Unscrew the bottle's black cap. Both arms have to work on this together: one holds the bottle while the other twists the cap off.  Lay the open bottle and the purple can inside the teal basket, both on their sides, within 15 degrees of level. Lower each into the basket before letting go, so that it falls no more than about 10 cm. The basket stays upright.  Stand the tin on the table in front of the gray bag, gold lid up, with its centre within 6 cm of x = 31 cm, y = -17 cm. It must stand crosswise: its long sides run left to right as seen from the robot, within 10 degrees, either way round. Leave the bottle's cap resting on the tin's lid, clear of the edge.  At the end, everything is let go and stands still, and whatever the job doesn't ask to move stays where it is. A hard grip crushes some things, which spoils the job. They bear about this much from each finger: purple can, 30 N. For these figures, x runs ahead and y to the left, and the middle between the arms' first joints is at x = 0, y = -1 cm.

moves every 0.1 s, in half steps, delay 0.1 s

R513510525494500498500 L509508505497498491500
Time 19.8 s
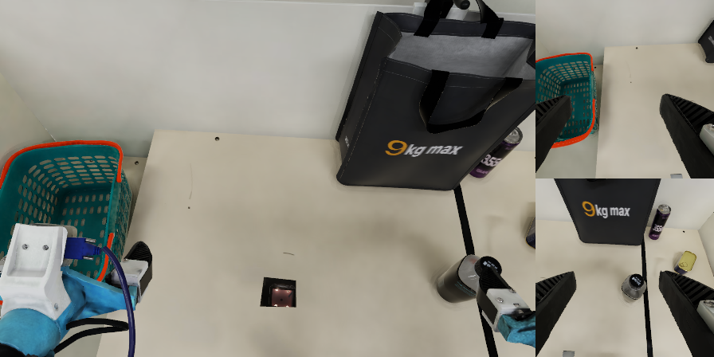C560 R591627289505563578600495498093 L447627297505564577599503491092

R524522550489498496500 L517514512496494480500
R533528567485496493500 L524520516494492473500
R536528577489494496500 L531524521493492470500
R544524577492494498500 L532522523492492468500
R545522576496494499500 L532520523492492468500
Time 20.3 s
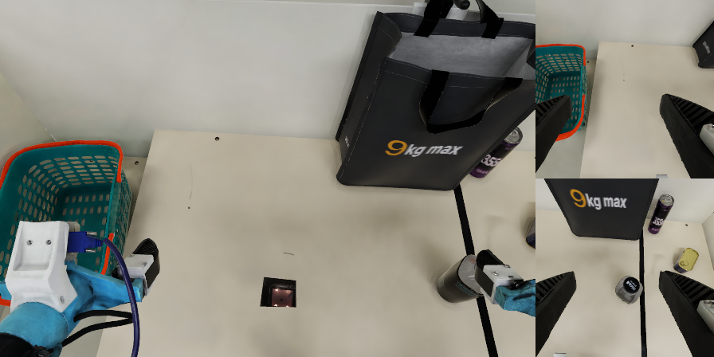C560 R597634299505571571600494500093 L450631299510566574599490496092

R547520576500490500489 L535520522492492468500
R547520576501488503489 L533520521489490469500
R547520574501488503493 L531518521489488469500
R547522574503486505500 L534518519488490471500
R547520574505486504500 L536518518486490470500
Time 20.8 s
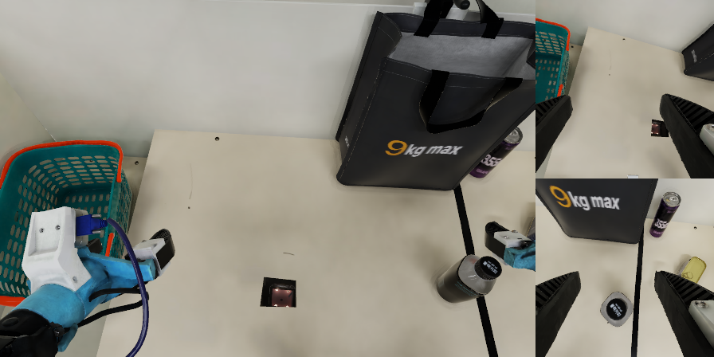C560 R606641314497573568600497508082 L455635302518569570596471504092

R548520572507486504500 L536518518486490472500
R550522573508484507500 L534518517484490472500
R552524574510484508500 L534516517484490472500
R550524573510484508500 L535516516484490472500
R549524570511484506500 L535514516484490472500
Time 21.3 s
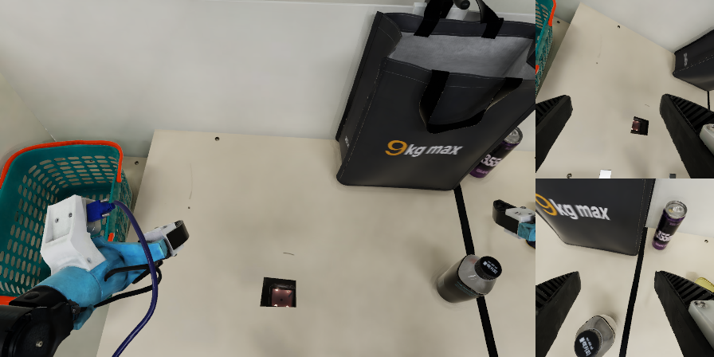C560 R614647327486571569598503518082 L460639305524573564589458514092

R551526569511484506500 L535514516483490474500
R550526567511484506500 L536512514483490474500
R550528567513484506500 L536510514483488474500
R549530564513482506500 L536510514483488474500
R545530561515482507500 L536508514483490475500
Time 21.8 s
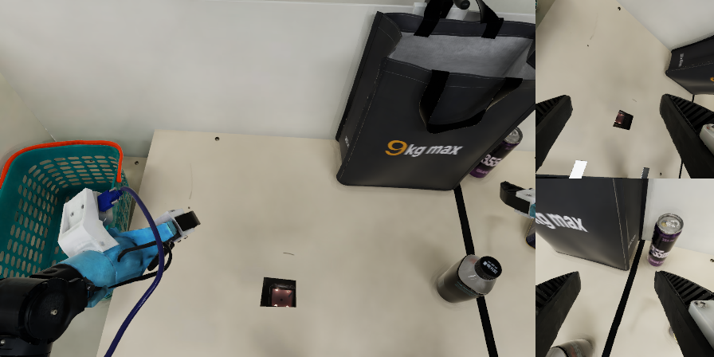C560 R625655342474565571595507529082 L466644307532577556579446530092

R545530563517484507500 L537508514483490475500
R543530562517486506500 L537506514483490475500
R543530562519486506500 L538506512483488475500
R543530562520488504500 L538506512483488475500
R540526557522490505500 L536504512485488476500
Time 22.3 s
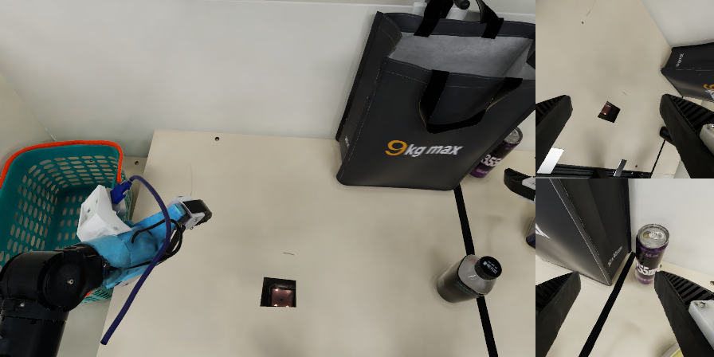C560 R635664356465556575592507538082 L472648309538579548567440544092

R534522551520492502500 L534500513488490479500
R528516543518494502500 L529498514491492482500
R523510533515496501500 L525496512492494485500
R521506526513498500500 L522496511494494487500
R519504521513498500500 L520494511495496490500
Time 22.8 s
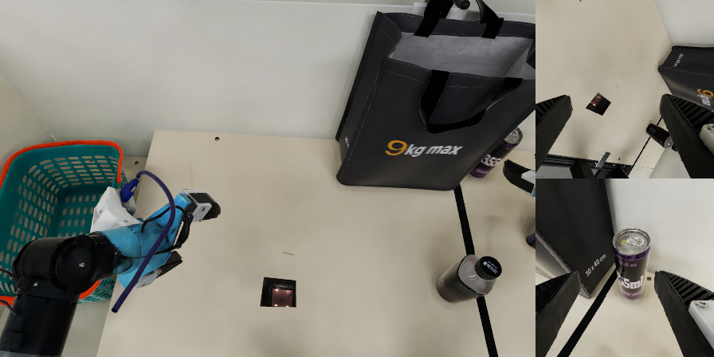C560 R640669364462549579591505541082 L475650310543579544559439553092

R517502518510498501500 L518494508497496491500
R516502516508500501500 L517492507499496491500
R515500513508500501500 L517494507499498491500
R513500513508500501500 L514494509499498491500
R515500513509500499500 L515496507496498492500
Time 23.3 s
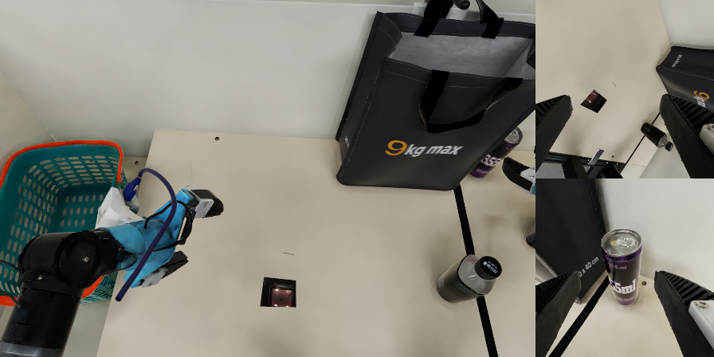C560 R642672368461545581591504542082 L477650311545579543555438556092

R513498511507500498500 L512496508498498493500
R511496506 L510494508
R510494503 L509492505
R508492502 L506492506
R508492501 L506492506
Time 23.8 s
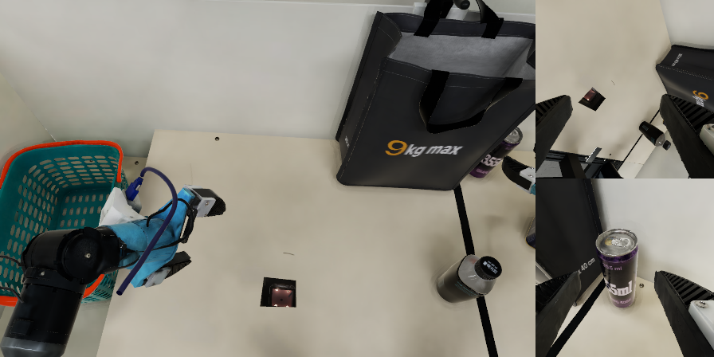C560 R643672369461543581591503542082 L478651311546579542554438557092

R508494501 L506492506
R506496500 L504494506
R504496499 L503494505
L501496503
hold
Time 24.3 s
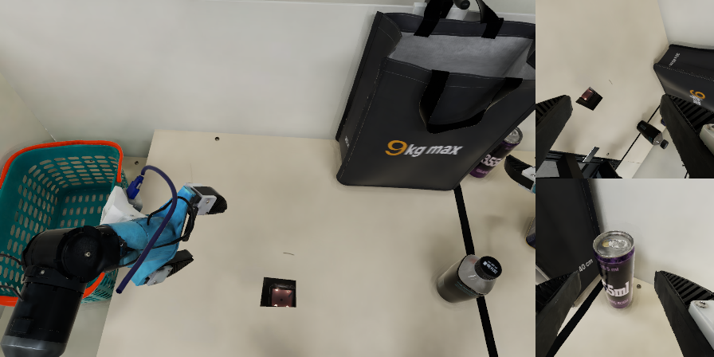C560 R644672369462542582591502542082 L479650312547578542553437557092

hold
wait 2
R482510524
R466518548
R457524560
R451524566
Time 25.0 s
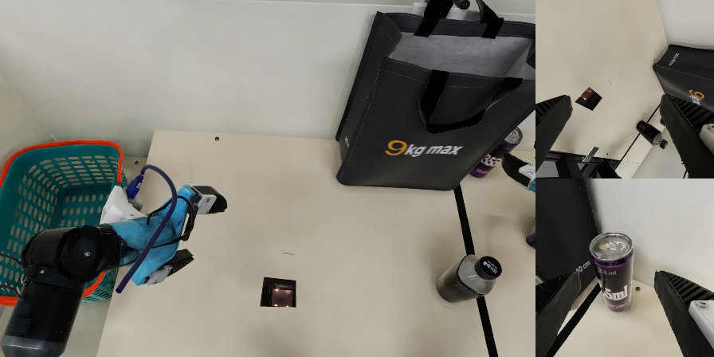C560 R642673372462542582591501542082 L479650312547578542552437557092

R460520565
R474514548
R487510534
R496506518499502502493
R499504508499502502493
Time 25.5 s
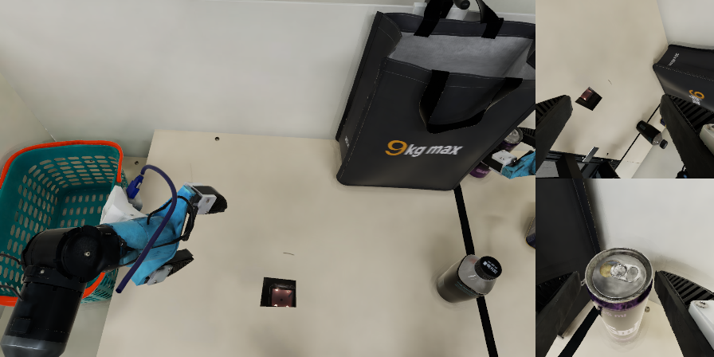C560 R635677383461542582590501543079 L479650312547578542552437557092

R499502504499502502486
R497500503499502502487
R497500503499502502492
hold
R497502501
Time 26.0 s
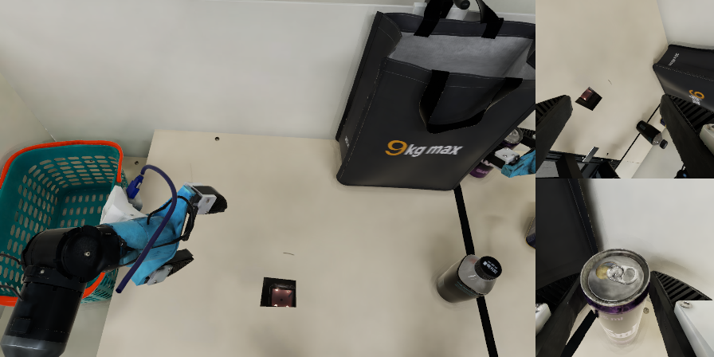C560 R636677383461542582591501542064 L479650312547578542552437557092

R496502501
R496502501
R498500499498500499493
R498500499498500499493
R500498500500500500486
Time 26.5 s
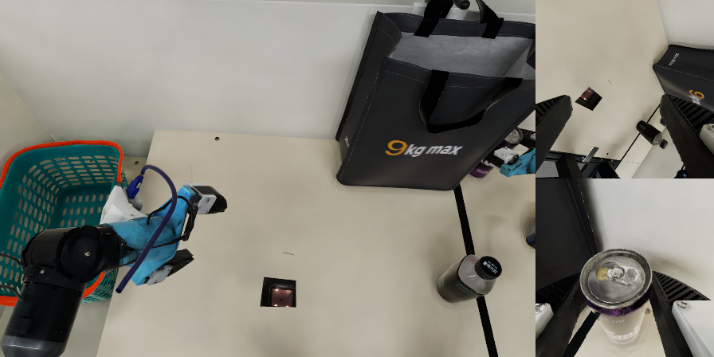C560 R635678383461542582591503542059 L479650312547578542552437557092

R500498500501500498486
R500498500501498498486
R501500498501498498493
R501498498501500498493
R507480477501500498493
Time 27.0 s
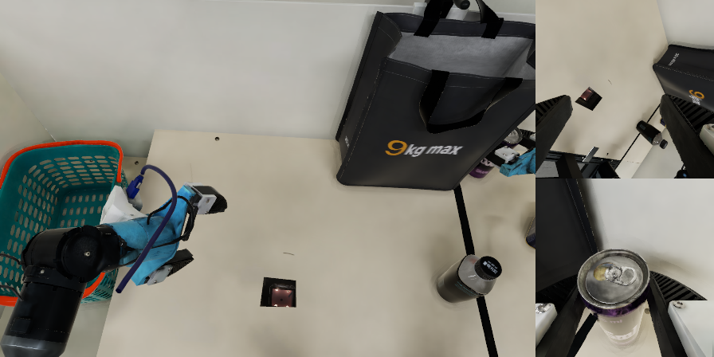C560 R635678383461542582591503542057 L479650312547578542552437557092

R516460457
R524448447
R527452431
R522464419499498502490
R516476417
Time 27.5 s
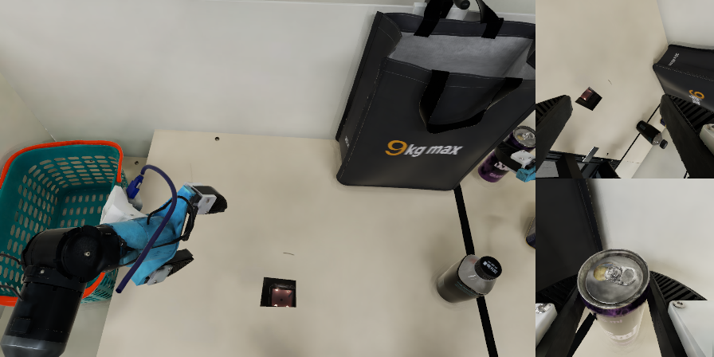C560 R639669373462542582591502541057 L479650312547578542552437557092

R495484418494498504490 L511506504492494493500
R476486419492498506490 L521512507483490486500
R464488423490498505490 L527514509480488483500
R448492433489498507490 L533514509479488481500
R438498440489500509490 L535514509477488480500
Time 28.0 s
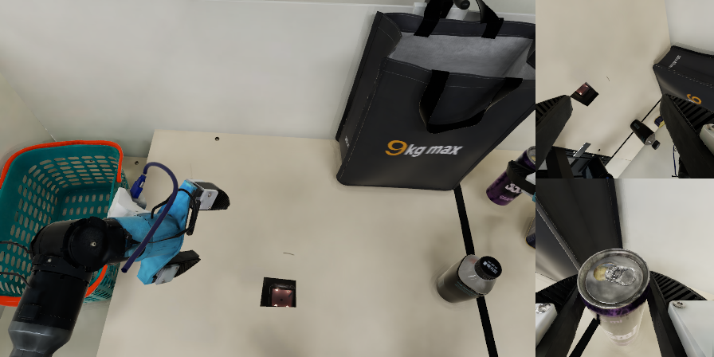C560 R635666358461546580591508540057 L482652313550578538544440567092

R435502447489500509490 L535512509479488481500
R428504456488500511490 L535512509477488480500
R424504461488502511490 L535512509477488480500
R424504467488502511490 L534512507477488480500
R421502472491502510490 L534512507476488482500
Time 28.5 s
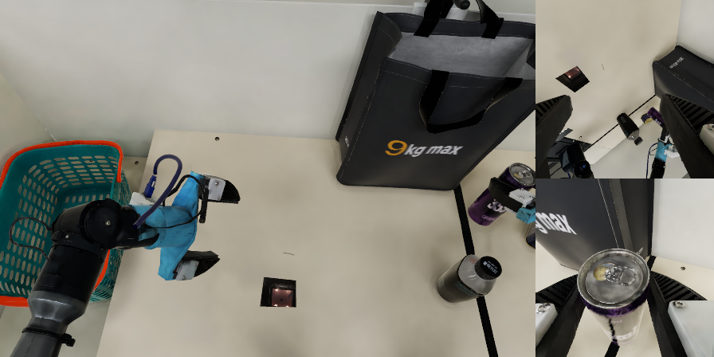C560 R620666348458549576591517539057 L488655316557576531528447580092

R418500480491502510490 L535512507476488482500
R420500482490502511490 L535512507478488482500
R420498487492502512490 L535512507476486482500
R417498490494502513490 L535512507476486482500
R420498493494502513490 L534512507476488482500
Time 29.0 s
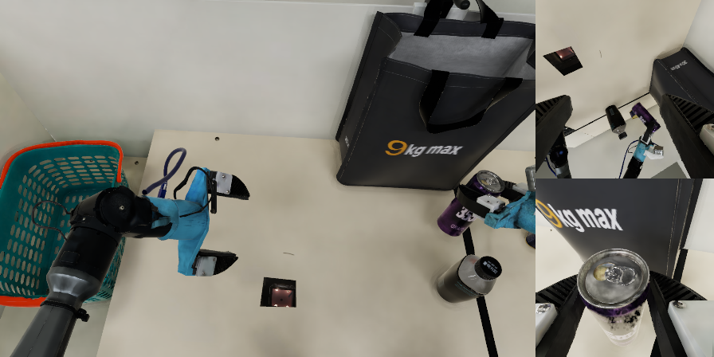C560 R602666344455552573589525538057 L494658318563574525514458590092

R420496495493504515490 L535512507476488482500
R418496494493504515490 L535510507476488482500
R420496495493504515490 L536510505476486482500
R418498494494502513490 L536510505475486481500
R416498494494502513490 L536512505475486481500
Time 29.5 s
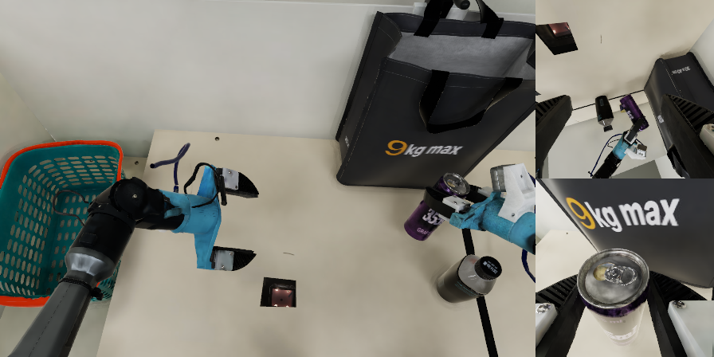C560 R587666342452551571587532536057 L499661320569570520501471596092

R420498493494502513490 L534514505474488483500
R420498493493502515490 L534512505474488483500
R418498492493502515490 L535512503474488483500
R420498493494504513490 L534510505476488484500
R420498493494504513490 L536510505476486484500
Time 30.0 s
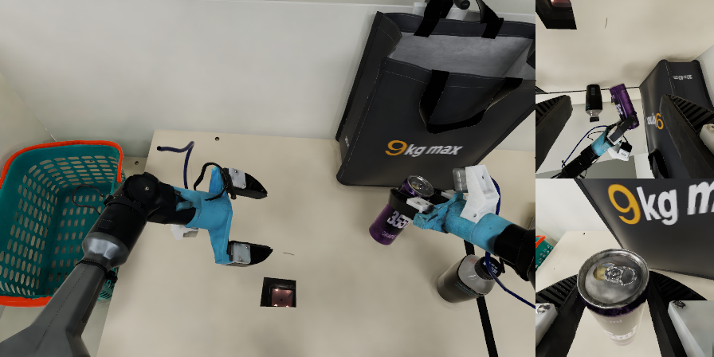C560 R567665340447551568584541535057 L506664322575564516488490599092

R418498492493504515490 L536510505474486483500
R422498494493502515490 L537510503474488483500
R422496494493502515490 L535512503472488483500
R427496493494502513490 L533512502474488483500
R435498494494504511490 L532508500477490486500
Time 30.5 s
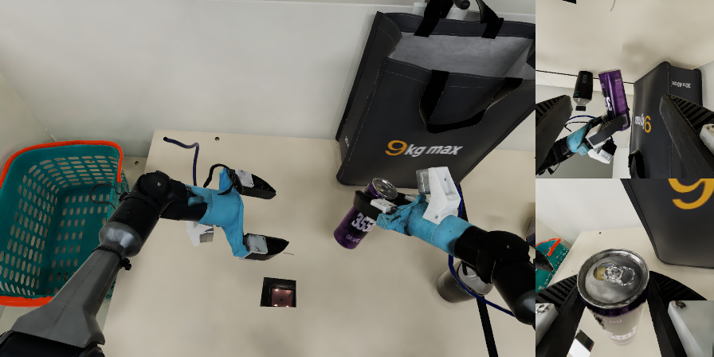C560 R550665338443549566580549534057 L511666325580559514476508597092

R447498495495504509490 L526508498480492489500
R459498497495504509490 L522508497484494491500
R468498496496504507490 L518506495486496491500
R473500498496502505490 L516506495487496494500
R480500498496502505490 L515506492489498494500
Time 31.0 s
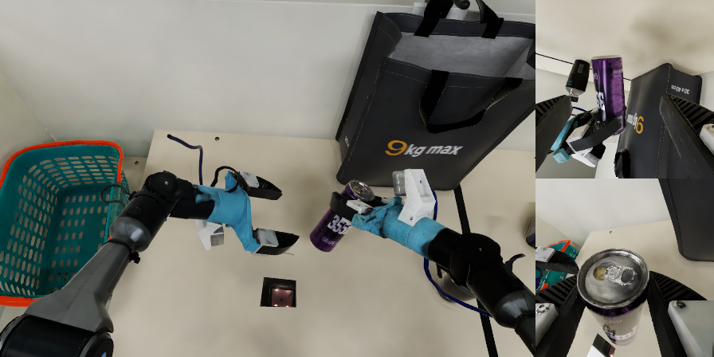C560 R540665337441548565579553531057 L515667327582555514472519594092

R482500498 L513504492491498495500
R482500498 L513504492491500495500
R483500501497502503490 L513504492491500495500
R483500501 L514506490490500497500
R489500503 L512504489492500498500
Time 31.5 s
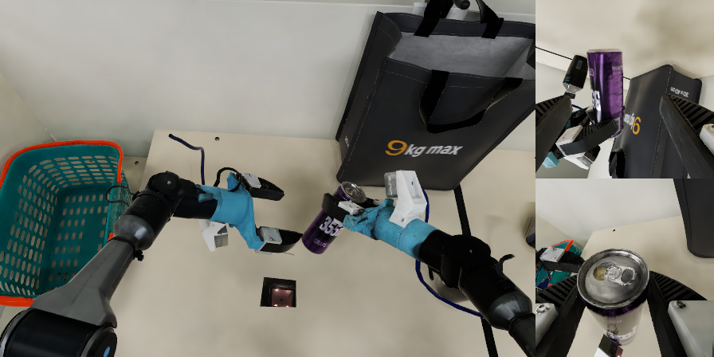C560 R537665336441548564578555530057 L516668327583554514470523592092

R494500504 L510502489494500498500
R498500506 L508500490
R498498506 L506500489
R498500506 L506502489
R498500506 L506502489
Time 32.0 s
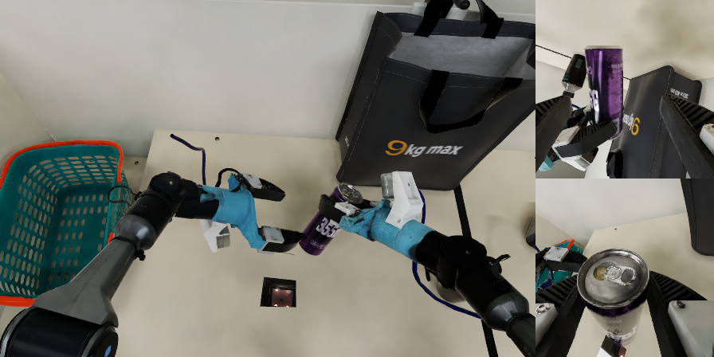C560 R536665335441548564578555530057 L517668327583554514469524592092

R501500504 L506502489
R499500504 L503502490
L502502492
L500500494
L499500496
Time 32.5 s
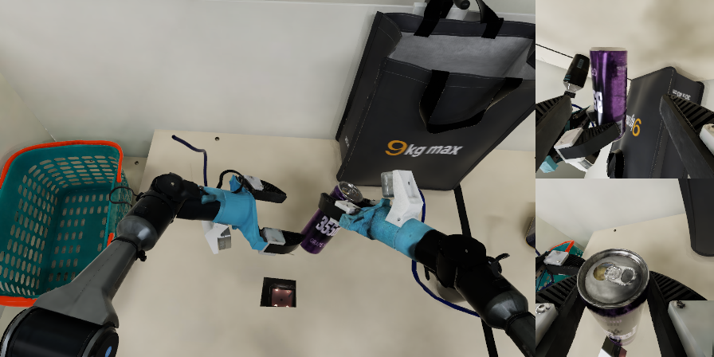C560 R536665336441548565578556529057 L517669327583554513469525592092

hold
hold
hold
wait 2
L528506499
L556516495
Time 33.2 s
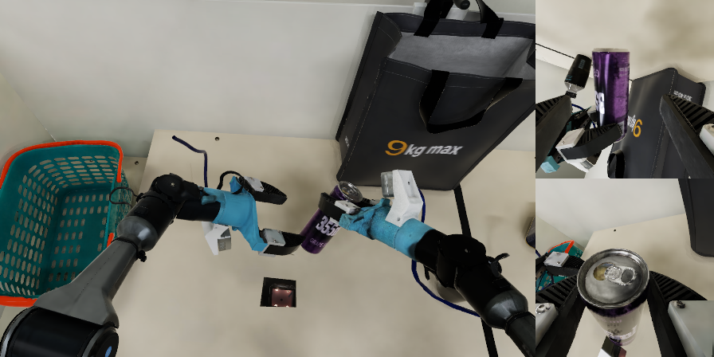C560 R536665336441548565578556530057 L518669326584554512470526592092

L571524496
L556524501502498501500
L545524510
L537522516
L537520516
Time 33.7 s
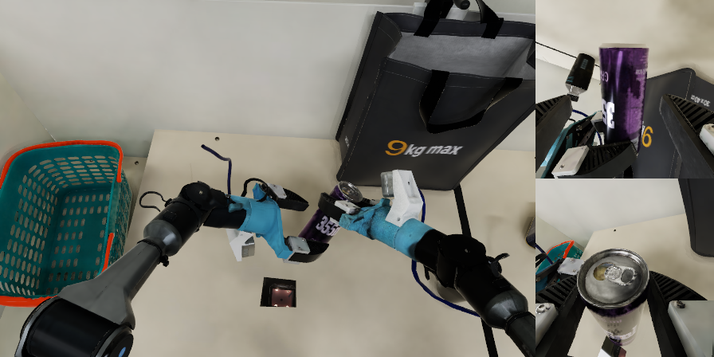C560 R536665336441548565578556530057 L530673324584553511471527592092

L532514517
L528510517
L524506518
L520506517
L520506515
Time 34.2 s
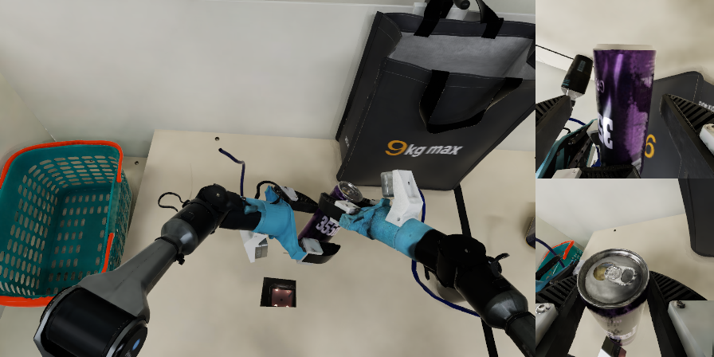C560 R536665336441548565578556530057 L535675324584554511471526592092

L520506515
L518506514504500501500
L512504514504500501493
L506502513504500501493
L505500512504498501486
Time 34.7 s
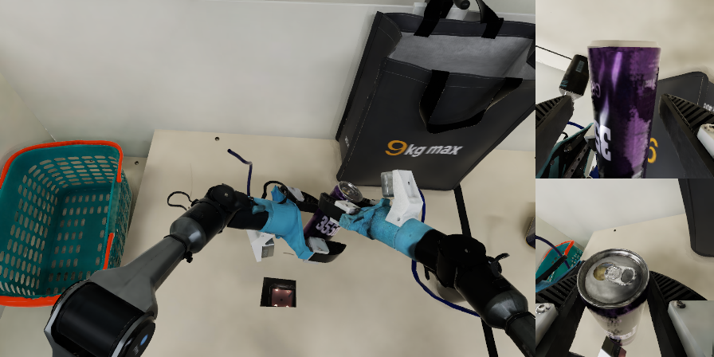C560 R536665336441548565578556530057 L537677325584554511471526592086

L503500511504498501486
L503500511504498501486
L503500511504500501490
L503500509504500501494
L503500505
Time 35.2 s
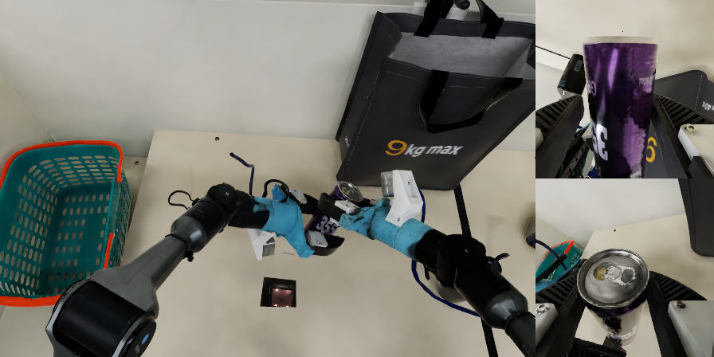C560 R536665336441548565578556530057 L538676326584554512471525592066

hold
hold
hold
L498502499500500500493
L498500499500500500493
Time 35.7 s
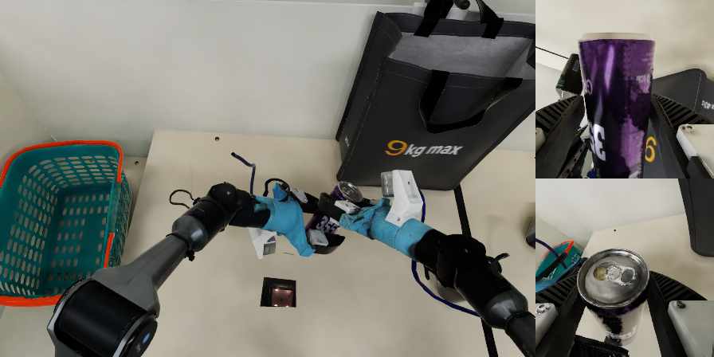C560 R536665336441548565578556530057 L538676326583554512471525592064

L500500500500500500486
L501500498500500500486
L499500496498502499486
L501500496498502499493
L501500496499502497493
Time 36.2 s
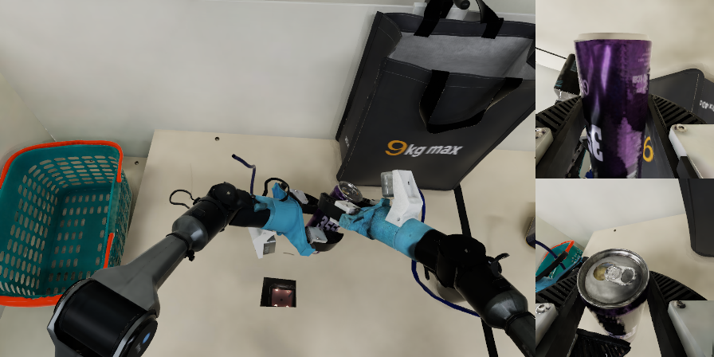C560 R536665336441548565578556530057 L538677327583554513470524592056

L501500496500502500493
hold
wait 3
R500498500499500502530
R500498500499500502530
R500500500499500502520
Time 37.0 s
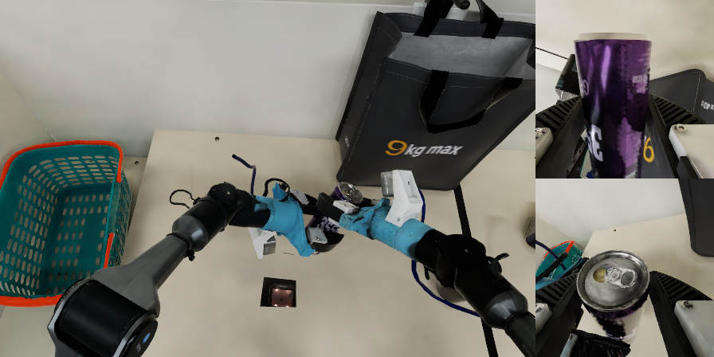C560 R536665336441548565578556529081 L538677326584554511472525593056

L498500506
L498498508
L498498506
L498500506
R511492487500500500495 L470508514506500502490
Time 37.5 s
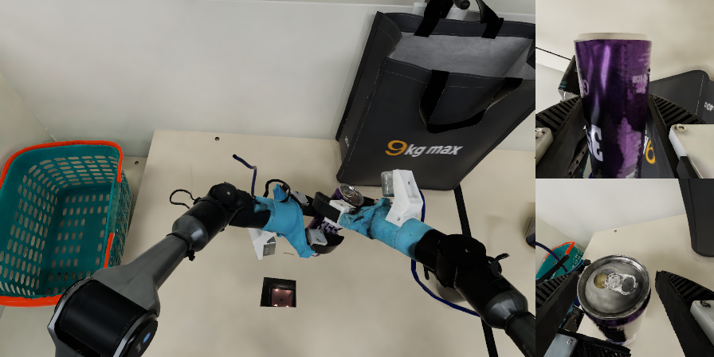C560 R536664336440548565577556530084 L538677326583554511472525593056

R523484474500500500495 L444518518510504503490
R529480468 L429524519511506504490
R534478461 L416516513518510510490
R537476457 L413504503523516514490
R533482464 L429494498521516513490
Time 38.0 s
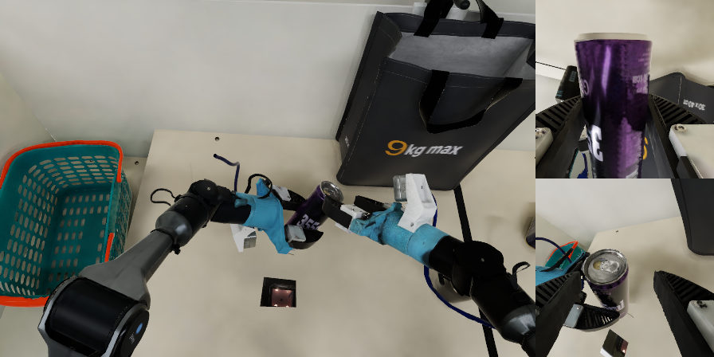C560 R540660331440547565577557530080 L525680330581557513475513596056

R540486469497502497500 L426490495522516516490
R548490474496504494500 L420492495524516518490
R545494479496504494500 L429494492520516515490
R549502491494506494500 L424496494522516518490
R554508501492508491500 L418498492523516520490
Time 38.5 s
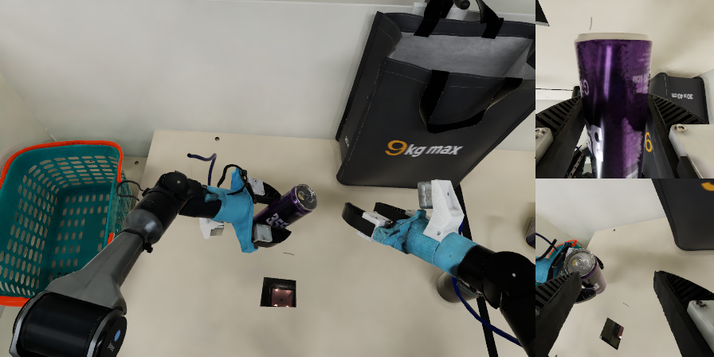C560 R548657327442550564578555528080 L511678331576563514485495599056

R551506506494508492500 L427498491520514517490
R553506511495508490500 L423498492519514519490
R557508512493510489500 L418498492520516521490
R551510512492508491500 L429498492517514520490
R553514511490510491500 L424496494520514523490
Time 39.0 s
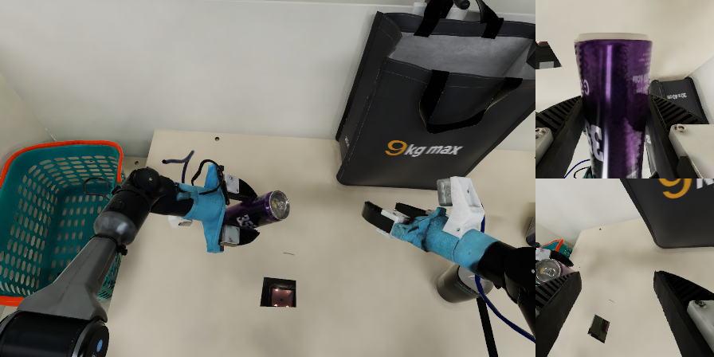C560 R558658328448556565583551522080 L495677331569571517498479598056

R559516513490510491500 L419492497522514524490
R551514510492508491500 L432490497520512521490
R555514512490510491500 L426488501520512523490
R560514511489510490500 L419486503523512526490
R552512508490510492500 L432486501519512521490
